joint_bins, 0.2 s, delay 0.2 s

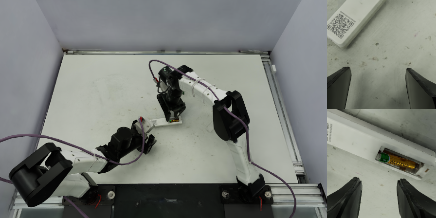R joints 37 131 112 -67 -11 11, 323 -20 62, -4 21 -98, 44 -88 -20, 34. L joints -45 76 13 38 1 0, 232 75 53, 64 -65 -42, -71 -70 0, 58. Camera -159 13 945, 51 0 -86, -1 -100 -1

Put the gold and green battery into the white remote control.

128 130 132 123 134 156 95 128 128 128 128 128 128 165
